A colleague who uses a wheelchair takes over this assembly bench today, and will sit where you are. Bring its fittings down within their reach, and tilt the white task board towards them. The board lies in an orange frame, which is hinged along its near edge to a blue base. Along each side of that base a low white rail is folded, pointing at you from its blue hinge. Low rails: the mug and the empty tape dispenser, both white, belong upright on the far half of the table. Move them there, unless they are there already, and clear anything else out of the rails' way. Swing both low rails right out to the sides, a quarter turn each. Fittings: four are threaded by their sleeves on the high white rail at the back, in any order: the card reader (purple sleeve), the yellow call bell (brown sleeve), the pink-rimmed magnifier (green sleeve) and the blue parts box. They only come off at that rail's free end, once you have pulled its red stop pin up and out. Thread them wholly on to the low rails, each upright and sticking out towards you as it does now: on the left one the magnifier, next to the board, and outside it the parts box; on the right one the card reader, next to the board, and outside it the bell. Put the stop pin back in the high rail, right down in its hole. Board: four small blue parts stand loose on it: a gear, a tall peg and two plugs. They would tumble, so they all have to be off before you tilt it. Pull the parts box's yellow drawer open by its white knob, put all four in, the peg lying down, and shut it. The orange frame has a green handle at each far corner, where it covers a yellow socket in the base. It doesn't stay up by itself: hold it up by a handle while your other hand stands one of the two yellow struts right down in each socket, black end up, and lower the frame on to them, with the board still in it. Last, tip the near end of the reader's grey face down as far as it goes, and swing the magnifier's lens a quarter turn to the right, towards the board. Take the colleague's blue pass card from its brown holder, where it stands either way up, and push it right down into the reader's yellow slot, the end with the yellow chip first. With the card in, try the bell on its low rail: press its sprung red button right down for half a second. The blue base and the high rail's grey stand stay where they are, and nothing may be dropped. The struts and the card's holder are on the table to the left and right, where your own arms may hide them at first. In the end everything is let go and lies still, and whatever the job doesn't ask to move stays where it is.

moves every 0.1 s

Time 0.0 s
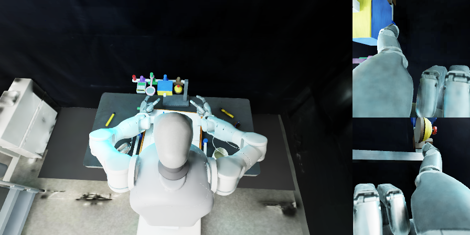C561 R534778435416499554454448428094e605733334 L470784443582496557454553571096e403737344

R506502489501497495500 L493501487499501505500
R512503478501494489500 L485502474498502510500
R521505467501491483500 L474503462496502516500
R525506459502488480500 L470502453495503520500
R528507457502488479485 L467502449495503521494e464470466
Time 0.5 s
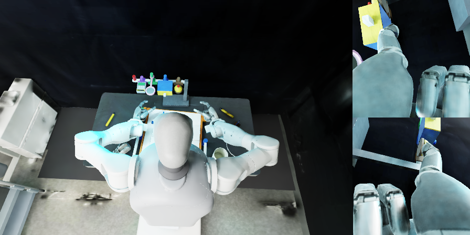C561 R542781418411522540454462419090e614724325 L460785425583520552445543571095e390726335

R527506457502488479485 L467502449496503521494e469470463
R527506456503488479478 L466504449496503521494
R527506456503488479485 L466504450495504520500
R527506456502488479477 L466505450496504520495
R527506456502488479485 L465506450497503519500
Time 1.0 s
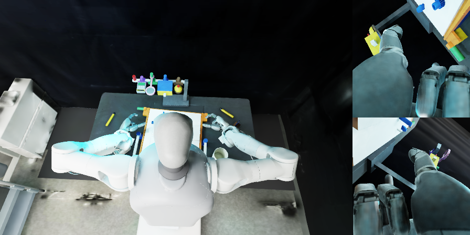C561 R555784394420556521464482408049e623713305 L443788398572554543438524574084e378711315

R527506457502488478483 L465506450497503519500
R527506457502488478490 L466507450497504519500
R527506456502488479500 L466509450497504518500
R527506456502488479500 L466511450497503517500
R526507456502489479500 L466516452496503516500
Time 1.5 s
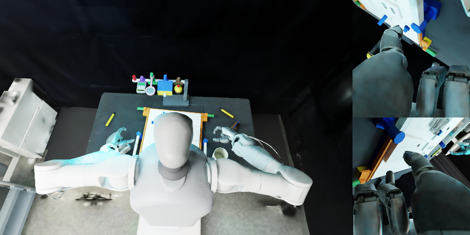C561 R568788370446584506483496402034e623707282 L424793372553577536439506579083e374702294

R525507457502489479500 L467520454495504515500
R521505465502491484500 L473520465496503512500
R516504473501493488500 L479519475496502509500
R508502485500496493500 L490510488498501504500
R502500496 L497503497
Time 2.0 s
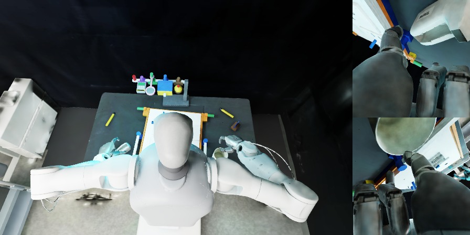C561 R575790356466594502495500400034e620702269 L414801359541586529442500581083e375698288

Re501496503
hold
hold
hold
hold
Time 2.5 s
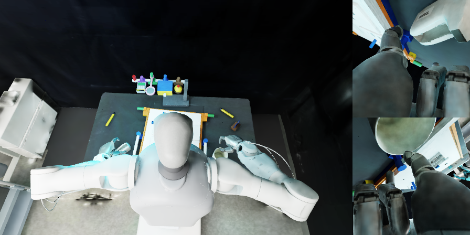C561 R575790356466594502495500400034e620702270 L414801359541586529442500581083e375698289

hold
R499511500 L500505501496500503500
R498522500 L500511501492500505500
R498523499 L501515501490500506500
R498520500501499501500 L500517501489500508500
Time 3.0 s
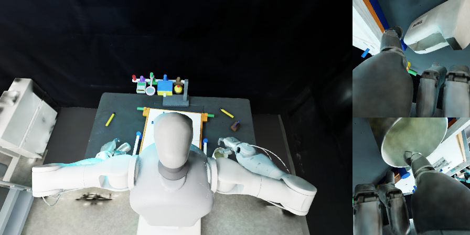C561 R575797356466594502495501400034e622703274 L413806359534592519441505581083e375700292

R499514500 L501514501491500506500
R499508499 L501510501494500504500
R500504500499500500467 L500508501497500502500
R500502500499500500467 L500507501
R500500500500500500493 L500504500500500500460
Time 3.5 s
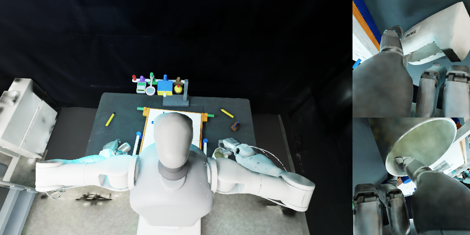C561 R575801356466594502496501400002e623704278 L414811360529595512441508580071e374702296

L500501500500500500460
L500500500500500500478
L500500500500500500495
L500500500500500500495
L500500500500500500495
L500500500500500500505
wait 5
R501488501 L500488501500500500490
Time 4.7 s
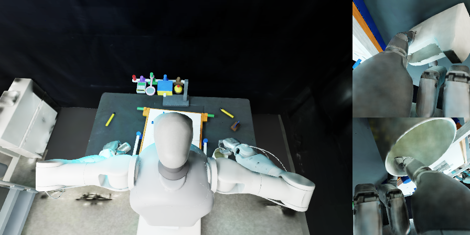C561 R575800356466594502496501400003e623704277 L414810359529595512441508580043e374702296

R502475501 L500476502
R516480515500504500500 L497480520
R530489527500507500500 L496489536
R540495536500508500500 L498495550
R545499541500509500500 L498498558
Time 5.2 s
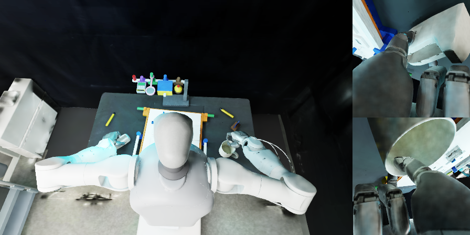C561 R590793367466594505485500401003e622705276 L413804376528595512440508580043e375703299

R547500542501510500500 L499499562
R547500541501509500500 L499499562
R548498541500509500500 L498498562
R547496541500510500500 L497498562500500500490
R546495542500510500500 L498499561
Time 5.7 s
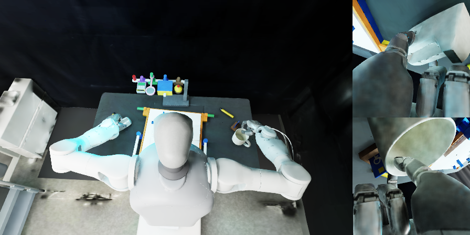C561 R617792388468594512467501406003e624709290 L411804408528595512440508579043e379711320

R545495543500510500500 L499499561501499500490
R541497547500511500500 L501499561
R538498550500512500500 L503499561
R530501555500513500500 L507499561
R524504558500514500500 L511499561
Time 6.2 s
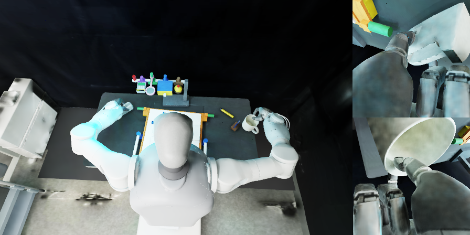C561 R639792414472594519446501416003e621714312 L413804441528595513439507579043e393719342

R512507556500514501500 L517501555500502500490
R504509553500515501500 L520503548
R499516532500509500500 L514512527
R496522512 L508519509
R499517502 L501516501
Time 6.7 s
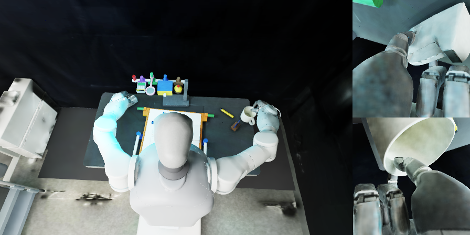C561 R642799431475594524433501426002e611722332 L419809456528595512440508580043e412727355

R498509501 L502509501
R500503501500501501534 L500503501500501500540
R500501501500501500534 L501501500500501499540
R500501500500500500522 L501500500500500500525
L500500500
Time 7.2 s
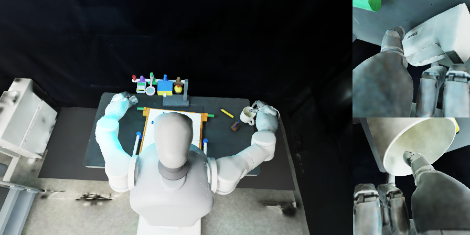C561 R642800431475594524432501427032e611723333 L419811456528595512440508580077e413728356

hold
hold
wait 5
R499486499 L500486499
R498472498 L501472498
R487472486502495499500 L502471484502506501500
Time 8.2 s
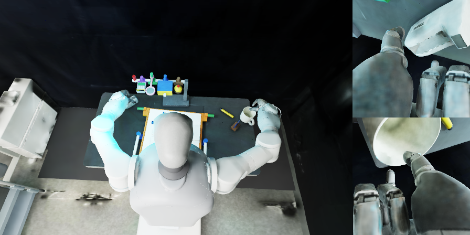C561 R639794430474594524434501425032e614719328 L420804455528595512442507581077e407723353

R473480474503490498500 L508477468504513502500
R464488463504487497500 L509483452505517502500
R457494458504484496500 L512488443505520502500
R455500456504484497508 L512493439505521502500
R455502457505484497508 L514494439506522502500
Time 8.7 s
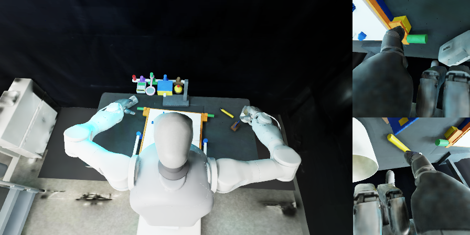C561 R616790411473594523457510410037e623712305 L426797427529595510475497597077e386712334

R454504457505484497514 L514494438506522502495
R454504457504484497511 L514493438506522502495
R454504456504483497514 L515493439506521502495
R454503457504483497510 L516493440507521502500
R453502457504484497514 L518495440507521501500
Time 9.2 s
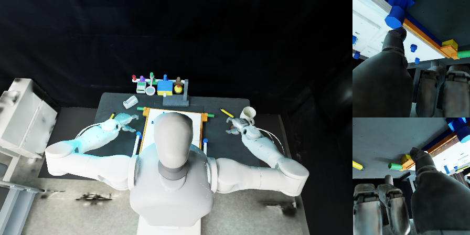C561 R590792389472594522488519403058e624709291 L434794393530595510517484597072e376707313

R453502457505484497510 L519497439507520501500
R454502457505484497508 L520500440508520502500
R453501457504484497500 L521502441509520502500
R453502457504484497500 L518503452508517502500
R453502457504484497500 L513504464507513502500
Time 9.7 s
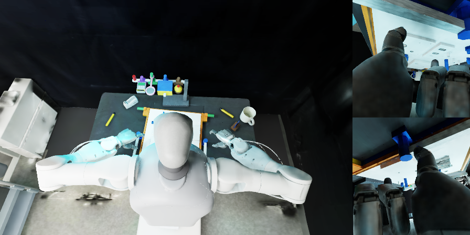C561 R563793367471594520520527406067e624707285 L443795364531594514550471582072e374704298

R453504458504483497500 L507502482504506500500
R453505458505483497500 L502501495
R461505466504487498500
R470505474503490499500
R485502486502495500500
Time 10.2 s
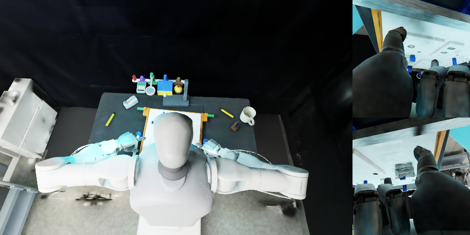C561 R543795350471594520543531415067e624709288 L444795361532594515552469580072e374704297

R496500496
hold
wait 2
R500512501 L500512500
R501524502 L500524500
R510517499 L491517500
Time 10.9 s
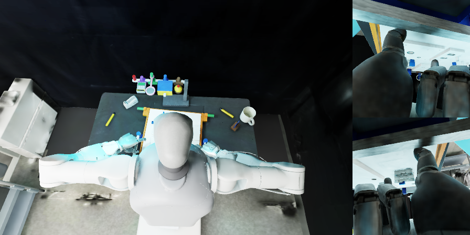C561 R543801350470593520543532416068e624710292 L443800361532593516552469580072e374705301

R519506498500502500500 L481506501499498501500
R526503498499504499500 L473504502499495502500
R528503499499505499500 L474502503500495501500
R534502503500507499500 L468501507500494500500
R540502506500508499500 L461501511499493500500
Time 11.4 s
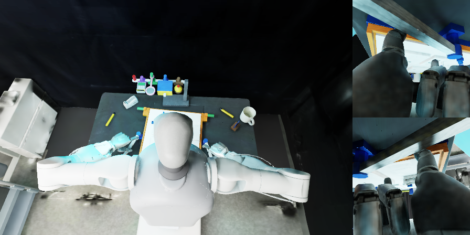C561 R557802350472593523536532412068e624707284 L429801365531594518545469584072e374704298

R542502512499508499500 L460501518499492501500
R541501517500508499500 L462501523500491501500
R539500523500509499500 L467500528500491500500
R536500527500509500500 L470500532500492500500
R530500532500509500500 L476500536500492501500
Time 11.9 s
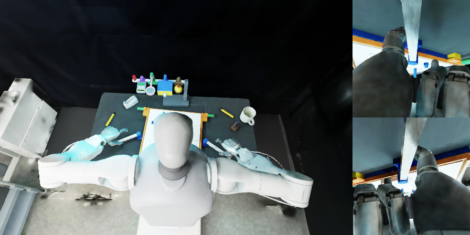C561 R578802360476594526521531407068e624705281 L412802379527594522531470590072e374705302

R525500535500508500500 L481500538500492501500
R517499529501506500500 L488500531500493500500
R511499522501505499500 L493499523500495500500
R506500515500503500500 L497499515500497500500
R504500510500502500500 L498499510
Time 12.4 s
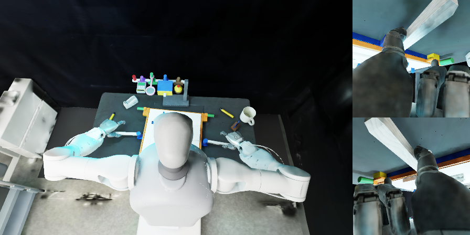C561 R585802372478593528513531406068e624708286 L408802392524594524523470593072e375707309

R503499508 L499499509501498500500
R503499508500502500500 L499499509
R502499506 L499499505
R501499503 L499499502
R501499502 L499499502
